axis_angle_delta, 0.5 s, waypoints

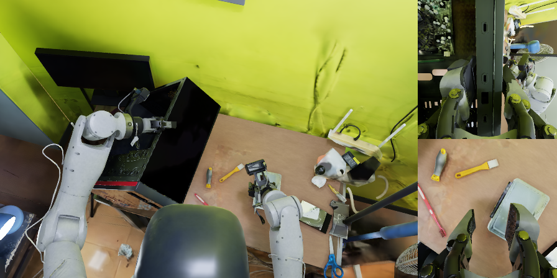R 463 -183 172, 59 26 -76, 40 -92 0, 41. L 563 134 388, 38 -75 -55, -15 -63 76, 28. Camera 70 -29 1368, 42 3 -91, 9 -100 1

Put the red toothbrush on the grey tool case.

right position: 0.0 0.2 -0.1; rotation: 0.29 0.75 0.59 0.2; gripper: 4.0
left position: 0.6 0.7 1.5; rotation: -0.51 -0.66 0.55 2.0; gripper: 0.0
